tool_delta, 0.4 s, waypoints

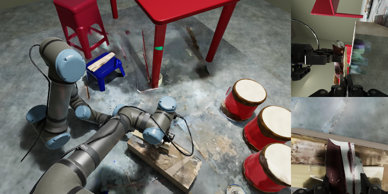R 74 905 379, -3 100 -6, 90 0 -44, 51. L -74 937 448, 89 -15 -43, 8 98 -18, 6. Camera 1034, 0 81 59, 100 0 0

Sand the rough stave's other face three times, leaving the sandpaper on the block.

R500504500500500500461 L500500500500500500495
